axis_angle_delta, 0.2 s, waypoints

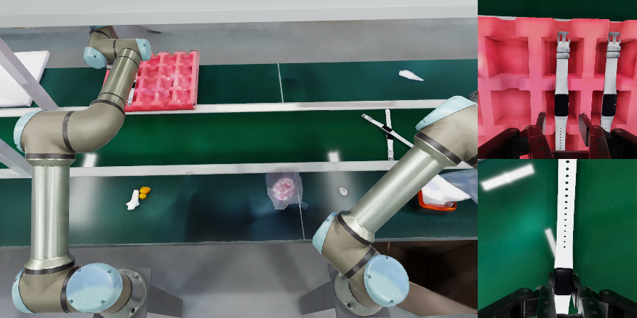R 638 -899 28, 23 -8 -97, 33 94 0, 23. L 900 486 95, 14 1 -99, -2 100 0, 45. Camera -99 -4 1026, 51 0 -86, -2 -100 -1

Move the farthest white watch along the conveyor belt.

right position: 0.0 -0.1 1.9; rotation: -0.78 -0.63 0.00 0.2; gripper: 0.0
left rotation: 0.52 -0.85 -0.03 0.1; gripper: 4.5
